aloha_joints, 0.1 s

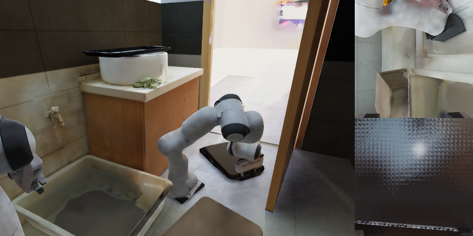R joints 89 45 53 -134 -71 143 -6, -346 -720 31, -1 0 -100, -62 -78 0, 78. L joints 29 2 19 -117 -23 67 -69, 286 149 353, -83 3 -55, 55 -2 -83, 54. Camera -418 477 864, 40 -83 -38, -90 -44 0
[0.514, 0.039, 0.327, -2.043, -0.408, 1.176, -1.200, 0.70, 1.553, 0.792, 0.926, -2.341, -1.236, 2.492, -0.106, 1.00]

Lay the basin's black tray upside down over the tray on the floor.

[0.514, 0.039, 0.327, -2.043, -0.408, 1.176, -1.200, 0.70, 1.589, 0.828, 0.911, -2.309, -1.231, 2.471, -0.116, 1.00]
